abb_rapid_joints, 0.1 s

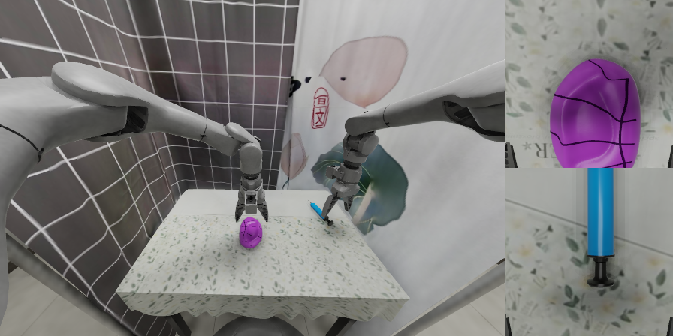R joints 70 -34 -150 -69 118 -67 12, 530 -354 112, -3 -1 -100, 30 -95 0, 119. L joints -63 22 126 -95 -3 -23 -58, 488 31 113, 8 0 -100, 0 100 0, 119. Base. Camera 44 23 614, 88 1 -48, 1 -100 -1
T_ROB_R: MoveAbsJ [70.2,-34.0,-149.6,-68.6,117.8,-66.8,12.5], vmax, fine, tool0;
T_ROB_R: g_MoveTo 118.8;
T_ROB_L: MoveAbsJ [-63.0,21.6,125.6,-94.9,-3.0,-23.1,-58.3], vmax, fine, tool0;
T_ROB_L: g_MoveTo 118.6;
Set_base [0.0,0.0,0.0];

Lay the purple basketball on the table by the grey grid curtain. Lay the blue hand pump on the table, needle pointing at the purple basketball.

Set_base [10.1,0.5,0.0];
